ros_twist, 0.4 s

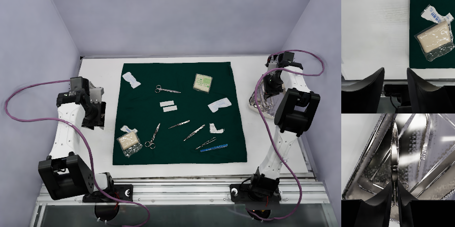R 455 -437 55, 32 -2 -95, -2 -100 1, 9. L 242 346 152, 28 0 -96, 0 -100 0, 38. Camera -161 42 963, 49 0 -87, -1 -100 0

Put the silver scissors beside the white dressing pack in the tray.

right_twist: {linear: {x: 0.007, y: 0.000, z: -0.065}, angular: {x: 0.01, y: -0.01, z: 0.03}}
right_gripper: {position: 0.000}
left_twist: {linear: {x: 0.000, y: 0.000, z: 0.000}, angular: {x: 0.00, y: 0.00, z: 0.00}}
left_gripper: {position: 0.038}
